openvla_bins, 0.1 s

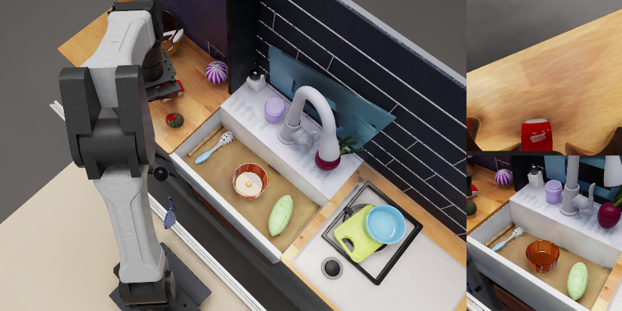R -147 -165 836, -14 32 94, -42 -88 23, 55. Camera 762, 0 -33 -94

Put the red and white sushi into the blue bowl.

128 128 129 128 128 128 187
